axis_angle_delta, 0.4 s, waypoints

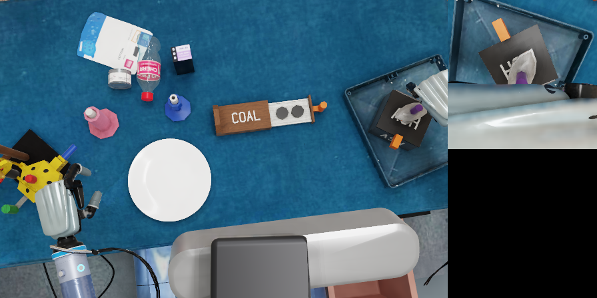R 469 -458 170, 0 0 -100, 82 57 0, 33, tips -33 82 131, -32 137 132, -28 83 92, -42 84 79, -72 97 92. L 327 272 207, 49 -57 -66, 87 35 35, 35, tips 17 79 125, 15 136 127, 15 85 84, 29 85 71, 58 99 87. Camera 239 3 1121, 16 -1 -99, -6 -100 0

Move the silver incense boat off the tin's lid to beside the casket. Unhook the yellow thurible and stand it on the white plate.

right position: 0.0 0.0 0.0; rotation: 0.65 -0.75 -0.14 0.1; gripper: 4.0; thumb: 0.0 0.1 0.0; index: 0.0 0.0 0.0
left position: -3.1 7.0 2.1; rotation: -0.64 -0.33 0.69 25.2; gripper: 4.2; thumb: 0.0 0.1 0.0; index: 0.0 -0.1 0.0
